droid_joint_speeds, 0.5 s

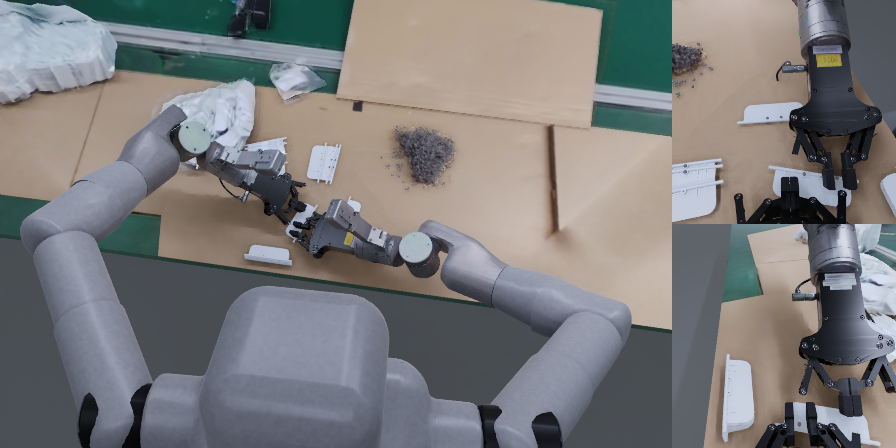R joints 49 36 -94 -88 50 -9 11, 380 71 17, 25 91 -34, 96 -27 0, 12. L joints -75 33 114 -55 -61 -23 -64, 428 72 17, -22 -80 -56, -96 27 0, 0. Camera -15 -25 1175, 34 2 -94, 7 -100 0

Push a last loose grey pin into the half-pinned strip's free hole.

[-0.01, 0.00, 0.00, 0.01, 0.00, -0.01, 0.00, 0.86, 0.00, 0.00, 0.00, 0.00, 0.00, 0.00, 0.00, 1.00]
